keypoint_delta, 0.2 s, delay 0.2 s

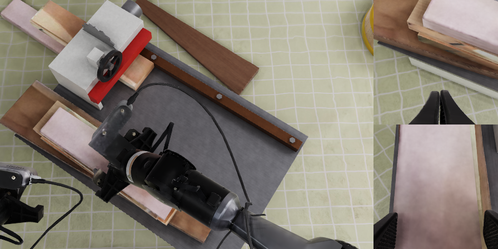R -141 755 221, -53 77 36, 55 0 83, 63. L -283 706 161, 14 76 64, 98 -1 -21, 0. Camera 934, 0 93 36, 100 0 0

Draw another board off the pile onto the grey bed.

R533483482509499514492499488 L500500500
